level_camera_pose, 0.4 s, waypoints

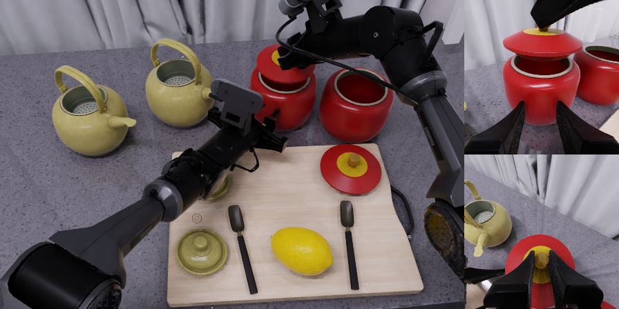R 98 480 583, -49 64 59, 77 0 64, 18. L 59 574 524, 49 29 82, 86 -1 -51, 39. Camera 641, 0 80 60, 100 0 0
R524620396451564559577500564018 L515643381549529582586499449039

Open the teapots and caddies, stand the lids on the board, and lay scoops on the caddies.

R524617396450562561577499564010 L515643381549529582586499449040
